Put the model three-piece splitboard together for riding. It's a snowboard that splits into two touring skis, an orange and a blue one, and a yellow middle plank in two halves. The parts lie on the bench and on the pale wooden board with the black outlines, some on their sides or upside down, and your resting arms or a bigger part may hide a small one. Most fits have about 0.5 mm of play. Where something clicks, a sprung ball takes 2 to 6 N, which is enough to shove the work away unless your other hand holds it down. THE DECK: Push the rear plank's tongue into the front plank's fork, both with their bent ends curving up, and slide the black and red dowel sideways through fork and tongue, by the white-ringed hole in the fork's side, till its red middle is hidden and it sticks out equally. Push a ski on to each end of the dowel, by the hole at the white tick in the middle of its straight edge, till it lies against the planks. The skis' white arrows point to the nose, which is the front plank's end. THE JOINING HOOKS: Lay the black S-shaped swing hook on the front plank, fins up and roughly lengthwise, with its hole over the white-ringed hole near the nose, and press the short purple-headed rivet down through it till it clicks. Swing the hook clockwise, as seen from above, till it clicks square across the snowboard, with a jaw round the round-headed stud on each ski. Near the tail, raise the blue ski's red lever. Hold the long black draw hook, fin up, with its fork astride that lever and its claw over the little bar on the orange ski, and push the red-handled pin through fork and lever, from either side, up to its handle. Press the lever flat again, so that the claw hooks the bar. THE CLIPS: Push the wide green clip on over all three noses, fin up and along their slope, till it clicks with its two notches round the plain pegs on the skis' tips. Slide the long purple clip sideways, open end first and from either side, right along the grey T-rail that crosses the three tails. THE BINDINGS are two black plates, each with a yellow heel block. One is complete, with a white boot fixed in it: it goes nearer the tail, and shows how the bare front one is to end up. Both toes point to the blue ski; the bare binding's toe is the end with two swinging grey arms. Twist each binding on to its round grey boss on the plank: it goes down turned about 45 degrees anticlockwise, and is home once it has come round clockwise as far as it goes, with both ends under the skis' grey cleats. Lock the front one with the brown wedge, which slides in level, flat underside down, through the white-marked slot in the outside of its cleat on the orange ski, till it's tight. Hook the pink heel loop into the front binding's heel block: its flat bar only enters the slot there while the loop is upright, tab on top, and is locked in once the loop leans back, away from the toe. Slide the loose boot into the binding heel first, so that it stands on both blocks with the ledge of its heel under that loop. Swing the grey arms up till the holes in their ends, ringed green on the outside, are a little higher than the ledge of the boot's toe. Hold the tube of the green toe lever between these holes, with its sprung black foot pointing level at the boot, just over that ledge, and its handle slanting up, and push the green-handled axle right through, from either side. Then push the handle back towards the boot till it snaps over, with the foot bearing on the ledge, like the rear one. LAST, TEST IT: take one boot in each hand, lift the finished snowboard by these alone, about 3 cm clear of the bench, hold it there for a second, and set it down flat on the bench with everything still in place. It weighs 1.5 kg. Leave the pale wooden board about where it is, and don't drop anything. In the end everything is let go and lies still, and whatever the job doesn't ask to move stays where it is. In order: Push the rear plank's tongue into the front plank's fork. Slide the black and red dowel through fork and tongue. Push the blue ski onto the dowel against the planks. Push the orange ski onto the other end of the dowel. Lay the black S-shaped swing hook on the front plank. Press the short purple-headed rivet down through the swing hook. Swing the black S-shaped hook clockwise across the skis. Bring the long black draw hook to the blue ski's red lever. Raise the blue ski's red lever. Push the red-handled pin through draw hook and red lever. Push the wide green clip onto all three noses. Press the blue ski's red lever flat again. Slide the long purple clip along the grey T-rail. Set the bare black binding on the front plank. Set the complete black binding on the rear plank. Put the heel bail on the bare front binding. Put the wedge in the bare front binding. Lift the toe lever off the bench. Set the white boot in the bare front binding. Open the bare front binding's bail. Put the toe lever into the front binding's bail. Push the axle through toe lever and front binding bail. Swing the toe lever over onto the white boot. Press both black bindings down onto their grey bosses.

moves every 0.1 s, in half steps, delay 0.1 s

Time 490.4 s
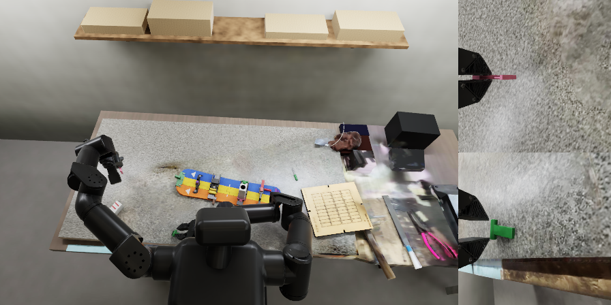C558 R440823343432571516477500403022e562764342 L355816428486594531408500460006e383715344

R488512501500500500520
R486518503500500498525
R484520503500500498515
R484520503500500500509
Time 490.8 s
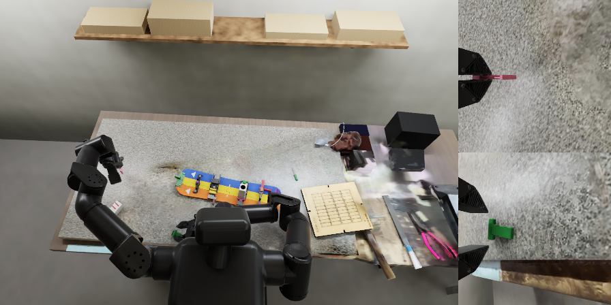C558 R438825344432572516478500403046e560765342 L355816428486594531408500460006e383715344

R484520501
R484520503
R484520503
R490514501
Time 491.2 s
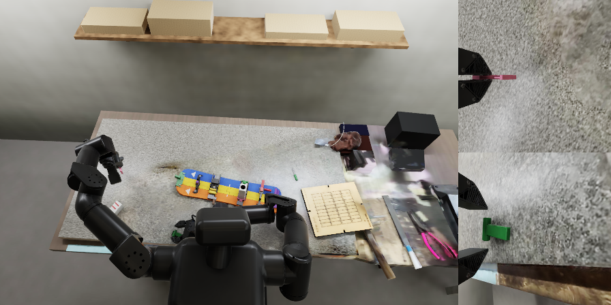C558 R434829344432572516478500403052e557766342 L355816428486594531408500460006e383715344

R494508500
R494506500
R496504502500500500460
R500504500498500500460
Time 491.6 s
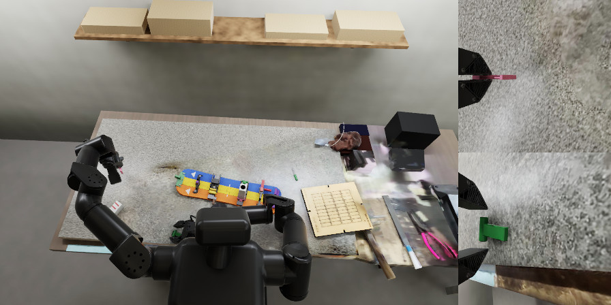C558 R433830345432572516478500403047e555766342 L355816428486594531408500460006e383715344

R500502500500500500460
R500502502500500500468
R502502502500500500468
R502502502500502500468
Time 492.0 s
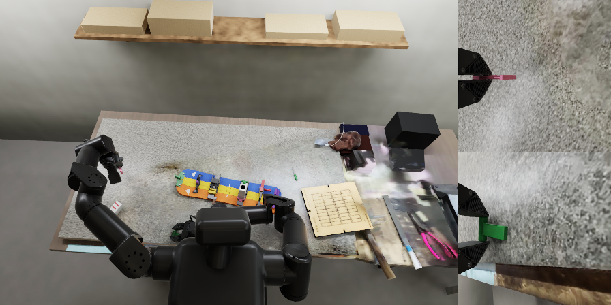C558 R433830344432572515478500402032e555766342 L355816428486594531408500460006e383715344

R502490506
R501478508
R501482508
R501480510
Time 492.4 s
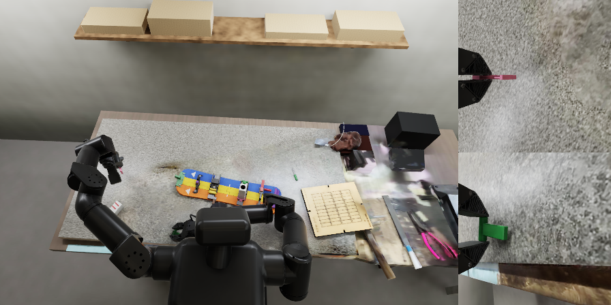C558 R433828345432572515478499403032e555765342 L355816428486594531408500460006e383715344

R501476508
R499480510
R501480508
R500474506
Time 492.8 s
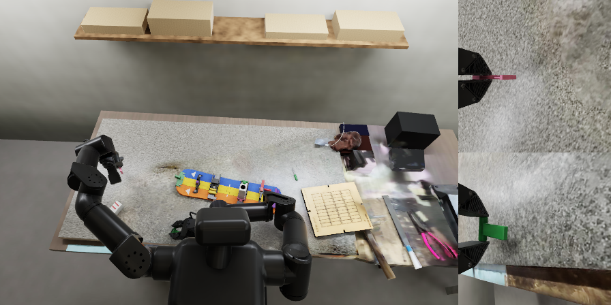C558 R433824345432572515478499403032e555764343 L355816428486594531408500460006e383715344

R499478510
R499490508
hold
hold
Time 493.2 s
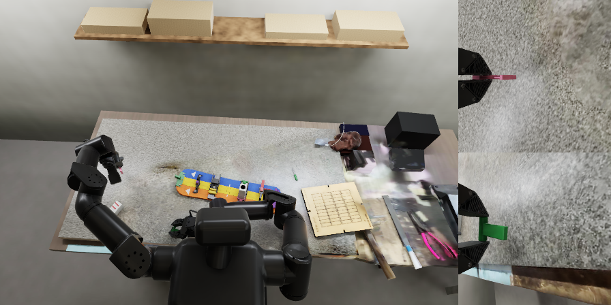C558 R433821346432572515477499403032e555763344 L355816428486594531408500460006e383715344

hold
R502500502e500498502
R506500502494504498490e502500500
R510502503488510499490e506502498
R515502511484516499490e512506493
R521504513478520500490e517508491
R523502516472524500490e521510488
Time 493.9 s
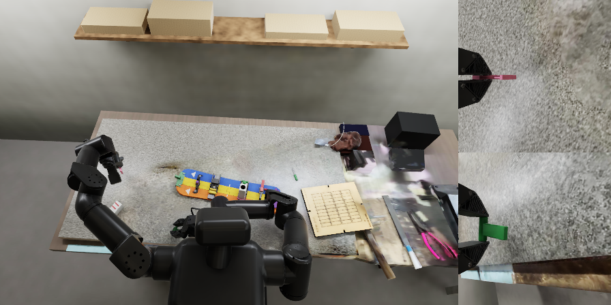C558 R436821347434574513469488406032e557764343 L355816428486594531408500460006e383715344

R529502518468526500490e525510488
R531498520466530500490e529510486
R536496522462534501490e531512484
R538492523458534501490e531512482
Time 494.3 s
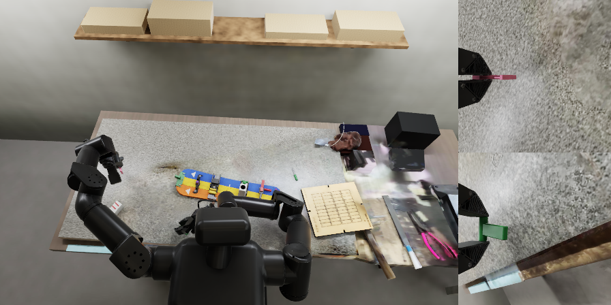C558 R441821349436576507454469417032e562765341 L355816428486594531408500460006e383715344

R544492525456536499490e533512480
R546488527456536501490e535510479
R548484527454536501490e536510477
R550480531452536501490e534510477
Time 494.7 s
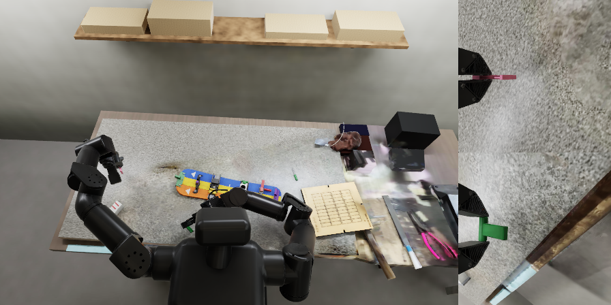C558 R450817352436577497437445445032e568767338 L355816428486594531408500460006e383715344

R550476532452536503490e534508475
R554474532454534503490e536506475
R556472530454532503490e534506475
R556470532456530505490e532504476
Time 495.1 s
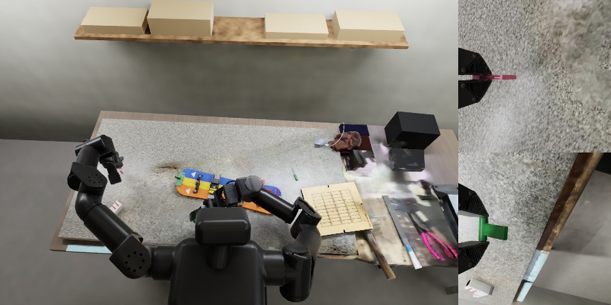C558 R460811356432572486430431482032e575769333 L355816428486594531408500460006e383715344

R554468532458528507490e532502476
R554468532460524507490e530502478
R554470530464522507490e527502480
R550470529468520506490e525500480
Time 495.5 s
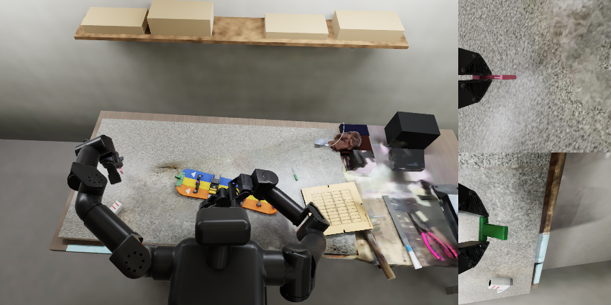C558 R470802362425563478434427516032e581769329 L355816428486594531408500460006e383715344

R546472525472516506490e523500482
R542476523478514508490e519500485
R535482520482512505490e515500487
R527490514486508503490e511500489
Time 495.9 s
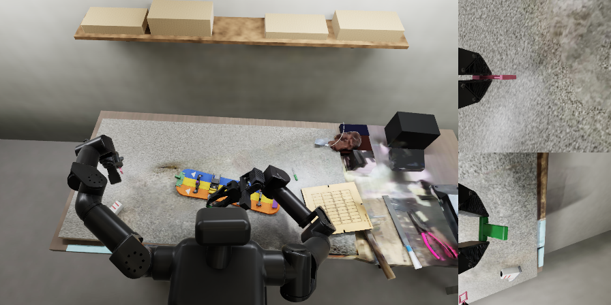C558 R478796366420554475441428535032e585769326 L355816428486594531408500460006e383715344

R515496509492506503490e506500496
R508502503e504500496
hold
hold
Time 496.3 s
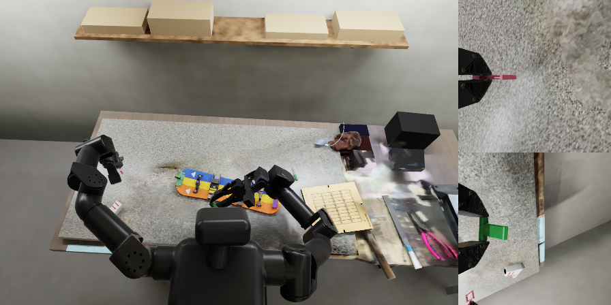C558 R481795367418552475443428540032e587769324 L355816428486594531408500460006e383715344

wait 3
R506500502492504503490e502502496
R523496506473514510490e511506479
R549498517449526518490e521510460
R574504527438534524490e530512446
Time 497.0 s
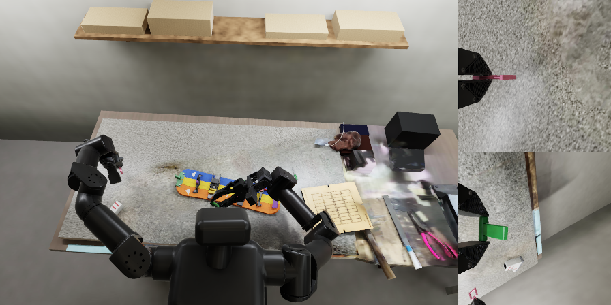C558 R484792368413543474451432554032e588770321 L355816428486594531408500460006e383715344

R587512534438538524490e532510442
R582516532447534520490e528506446
R560516522467522512490e518504465
R527512508486510505490e507502483
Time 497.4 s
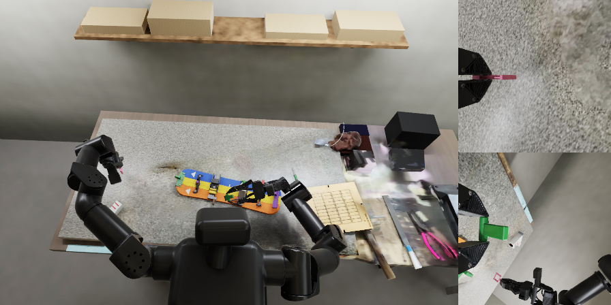C558 R499792375403518484477453585032e594771312 L355816428486594531408500460006e383715344

R506506500
hold
hold
hold
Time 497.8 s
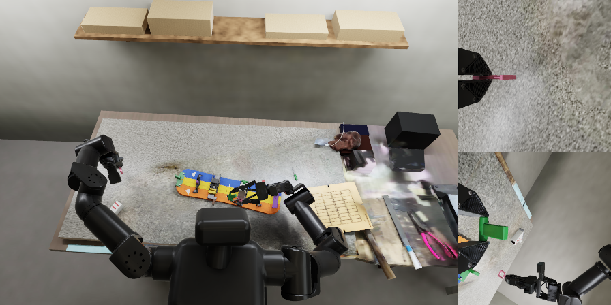C558 R501793375402516486480456588032e594771310 L355816428486594531408500460006e383715344

hold
L508496497498504498495e498496498
L529488492498516498495e489484487
L555474490500526498495e476468472
L571460487502532498495e469462460
L565454489504530500494e471468462
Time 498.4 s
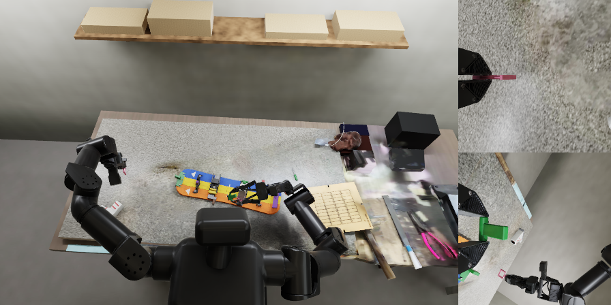C558 R501793375402516486480456588032e594771310 L362813426491595531404499473006e380712341

L548464495504522500495e480480473
L522478502502510500495e491492489
L506492504
hold
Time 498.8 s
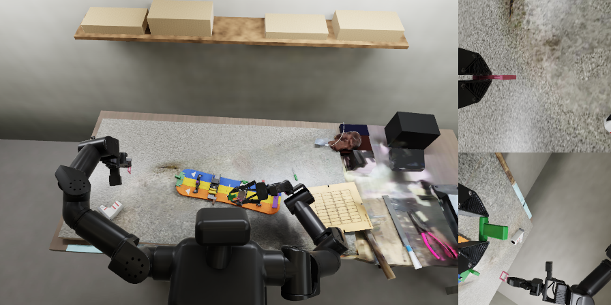C558 R501793375402517486480456588032e594771310 L370808425495594533401499485006e377708336

hold
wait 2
L506500504502502500495e500500500
L529496516504512500495e504498506
L560494530506526502494e511494513
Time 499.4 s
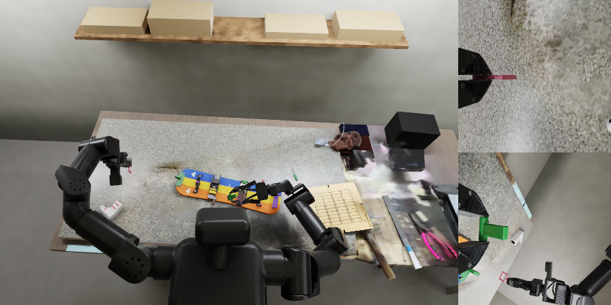C558 R501793375402517486480456588032e594771310 L371808425495594534401499487006e377708337

L599488545508542501495e520488523
L634486549510554501495e528486530
L662484545510564501494e532484534
L689484531508574499495e539482535
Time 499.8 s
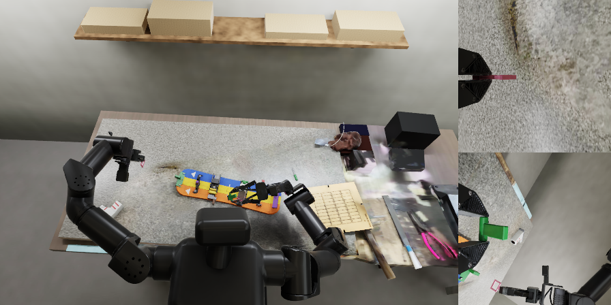C558 R501793375402517486480456588032e594771310 L395806435507591540403497524006e382705342

L709484513508580499495e543480537
L717488485504586500495e545480537
L717490454502590500495e547480535
L707492429500590502495e548480533
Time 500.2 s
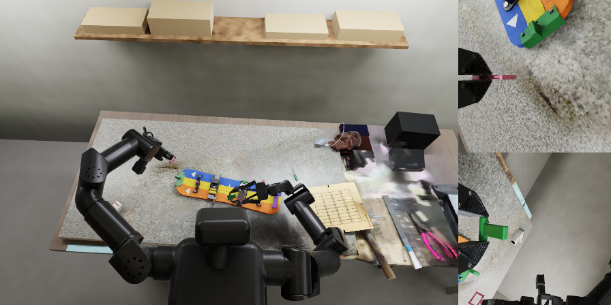C558 R501793375402517486480456588032e594771310 L431803434527590534428495569006e389702348

L688496402496590504495e548482531
L665496390494586506495e548484527
L632500386492578507495e544486523
L602502390492568507495e539488519
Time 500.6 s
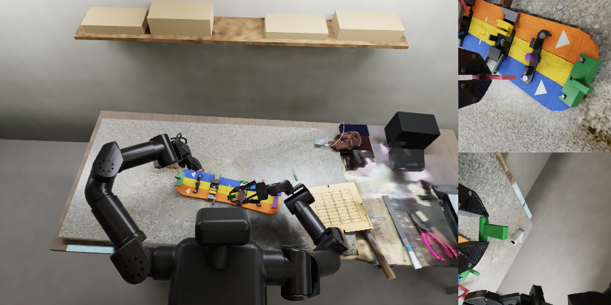C558 R501793375402517486480456588032e594771310 L470803412539592507489497599006e398699354

L571504403495556508495e533490516
L549502424496542506495e525492510
L529500456496526504495e517494507
L511500481498510502495e508496503
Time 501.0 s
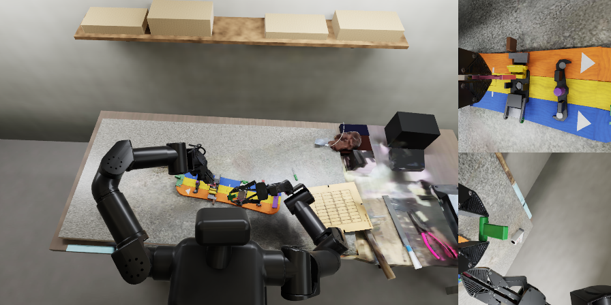C558 R501793375402517486480456588032e594771310 L479804398535594494518500598006e403698356

L504498496
hold
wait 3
L500520498e506508506
L502554500500502504495e517528515
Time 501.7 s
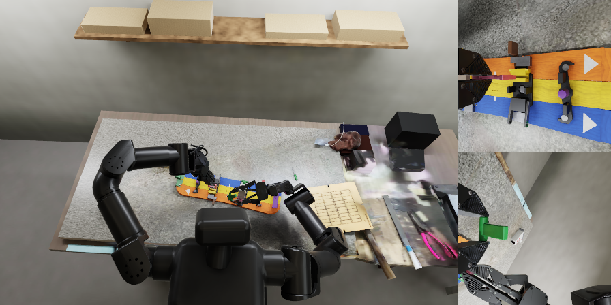C558 R501793375402517486480456588032e594771310 L481804397535594493521500598006e405698357

L500566498e521534519
L502542494e513522511
L500514496
L500502500
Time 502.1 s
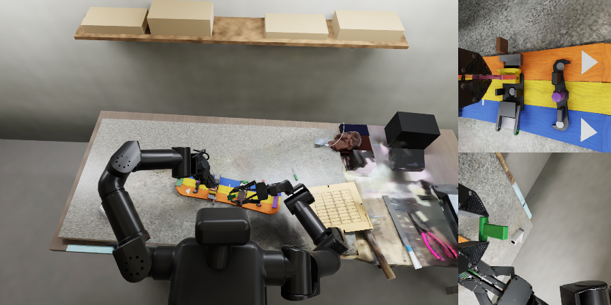C558 R501793375402517486480456588032e594771310 L480812397533594492521500598006e407702359

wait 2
L500502502
L500504500
L500504500
L500504500
L500504500
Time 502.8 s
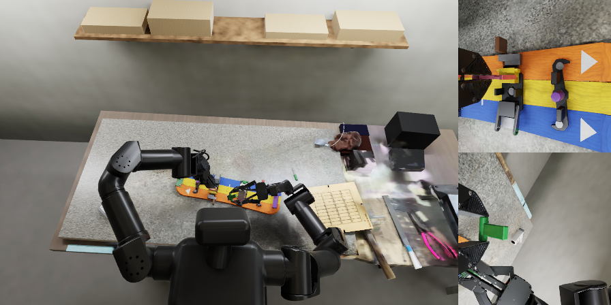C558 R501793375402517486480456588032e594771310 L480813397533594492521500598006e407702359

L500506500
L500506500
L500506500
L498506502
L498506502
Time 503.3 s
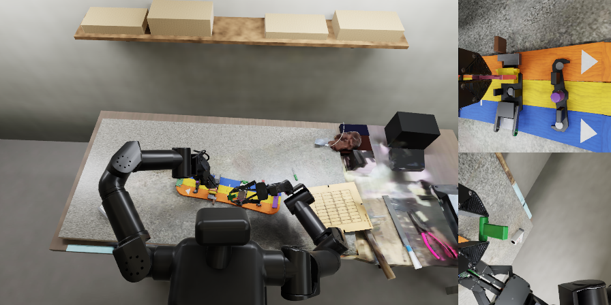C558 R501793375402517486480456588032e594771310 L481814397533594493521500598006e407702359

L500508500
L500510500
L500508500
L500508500
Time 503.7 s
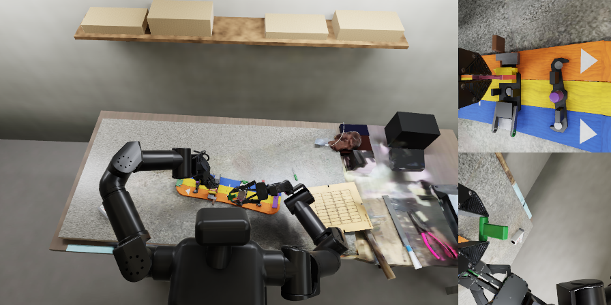C558 R501793375402517486480456588032e594771310 L480815397533594492521500598006e407703359

L500510500
L500508500
L500504500
hold
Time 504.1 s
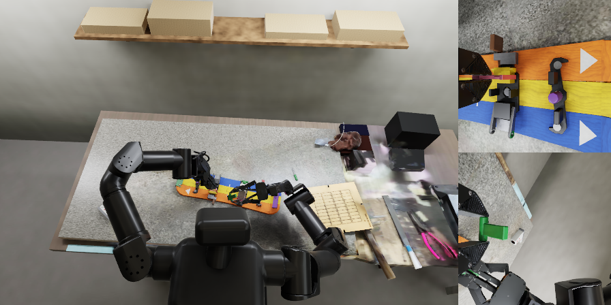C558 R501793375402517486480456588032e594771310 L481816397533594493521500598006e407704359

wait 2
L498502496510500499495
L497502492520500497495
L497500490522500494495
L495500490522500494495
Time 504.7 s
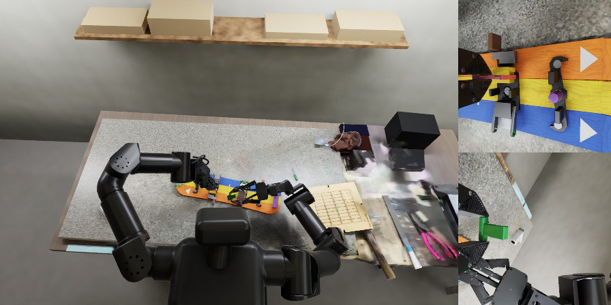C558 R501793375402517486480456588032e594771310 L481816396534594501521491597006e405703358

L498500494514500497495
L498500494512500497495
L498500494516498497495
L498502494514498497495
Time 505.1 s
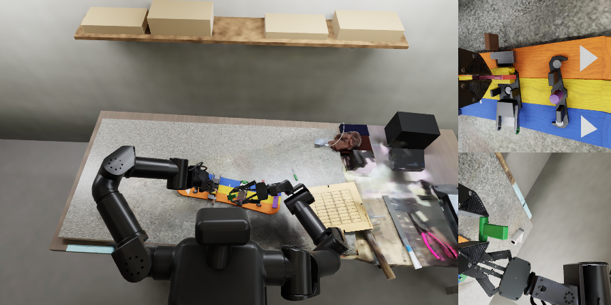C558 R501793375402517486480456588032e594771310 L480817395537592513520478595006e400703356

L497502492516500495495
L497502492518500495495
L495502492514500497495
L497502492514500497495
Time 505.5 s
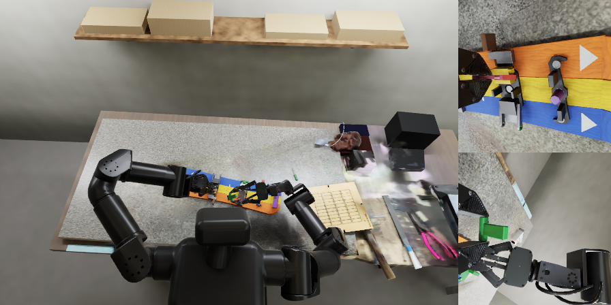C558 R501793375402517486480456588032e594771310 L480817394539589523520468593006e397704354

L495502492516500497495
L495502492514500497495
L497504492514500497495
L497506490516500497495
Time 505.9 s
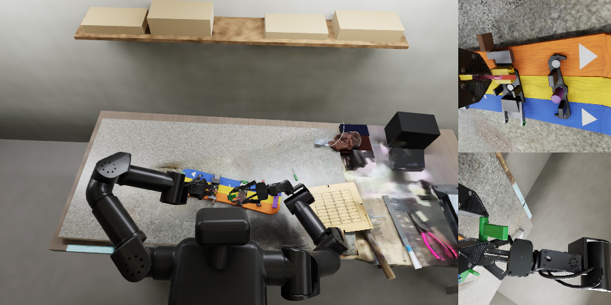C558 R501793375402517486480456588032e594771310 L480817393541585532519457588006e395705353

L497504492514500497495
L498504494
L498502496
hold
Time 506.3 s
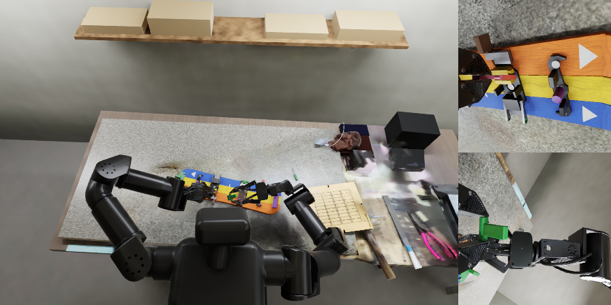C558 R501793375402517486480456588032e594771310 L480818392542582539519450585006e394707352

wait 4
L498500500500500500522
L498500500500500500522
L500500500500500500519
L500500500500500500508
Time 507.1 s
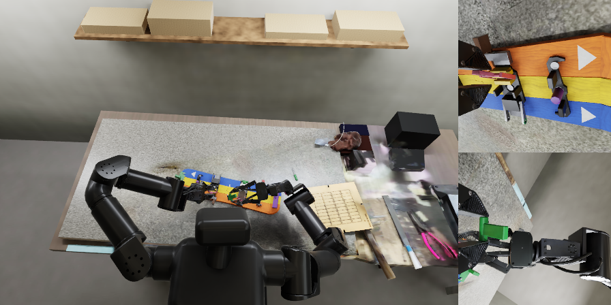C558 R501793375402517486480456588032e594771310 L479818392542582539519450585022e393707352

hold
hold
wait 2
L496492496
L493484492
